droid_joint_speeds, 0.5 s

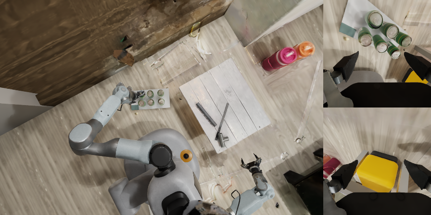R joints -42 59 17 75 146 -10 66, 534 -244 202, 32 43 -84, -93 -3 -37, 92. L joints 153 -53 -81 -103 -157 29 -33, 7 554 264, 24 -13 -96, 97 11 23, 92. Camera 93 363 1501, 2 4 -100, 88 -48 0

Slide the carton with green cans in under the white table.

[0.00, 0.00, 0.00, 0.00, 0.00, 0.00, 0.00, 0.00, -0.19, -0.06, 0.02, 0.30, -0.28, 0.02, -0.25, 0.00]
